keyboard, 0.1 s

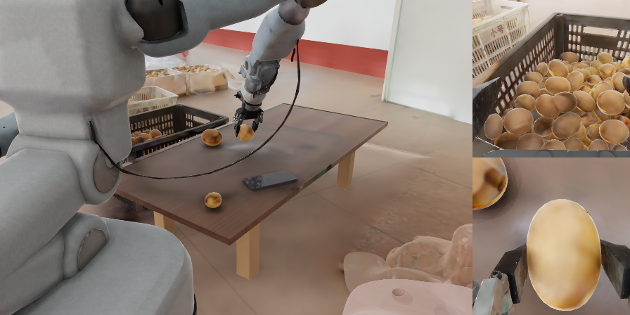R 29 456 1306, -16 91 39, 93 0 37, 58. L -451 402 1413, 34 28 90, 93 3 -36, 101. Camera 514, 0 39 92, 100 0 0

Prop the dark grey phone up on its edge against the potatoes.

R> a3 e4 l1 x41
